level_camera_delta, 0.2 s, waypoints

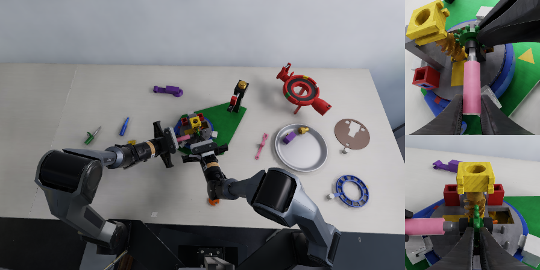R -12 796 354, -27 33 90, 96 1 29, 5. L -94 797 349, 58 63 51, 28 44 -85, 16. Camera 871, 0 91 42, 100 0 0

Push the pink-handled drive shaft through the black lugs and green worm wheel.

R500500500500500500495 L500500500500500500484
